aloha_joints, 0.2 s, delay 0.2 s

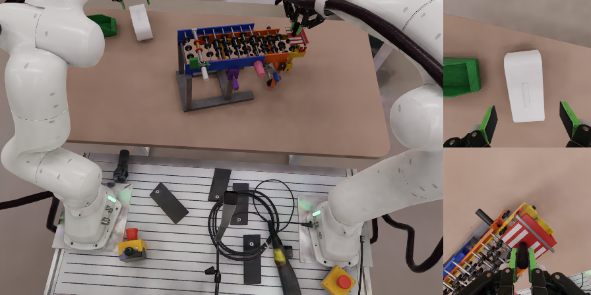R joints 30 -9 -10 -115 2 110 50, 494 -219 242, 1 8 -100, -49 -87 -8, 14. L joints -18 26 16 -88 -8 115 -21, 684 338 115, 0 0 -100, 34 -94 0, 84. Camera -258 -27 1010, 40 1 -92, 6 -100 1
[-0.312, 0.446, 0.275, -1.542, -0.138, 2.010, -0.361, 1.00, 0.527, -0.159, -0.171, -2.007, 0.037, 1.923, 0.871, 0.17]

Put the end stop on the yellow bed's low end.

[-0.312, 0.446, 0.275, -1.542, -0.138, 2.010, -0.361, 1.00, 0.517, -0.143, -0.173, -2.010, 0.055, 1.932, 0.838, 0.00]
